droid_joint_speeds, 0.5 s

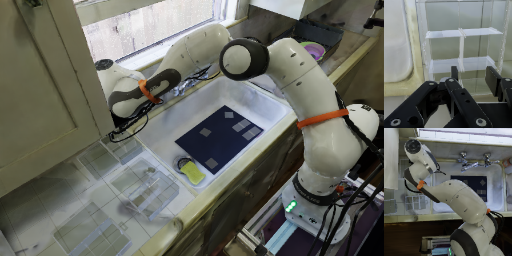R joints 2 56 34 -76 -36 128 42, 685 337 96, 8 5 -100, -2 100 5, 41. Camera -49 565 868, 51 -46 -73, -67 -74 0

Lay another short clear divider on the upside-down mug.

[-0.21, -0.24, 0.03, -0.50, -0.03, 0.22, 0.01, 0.31]
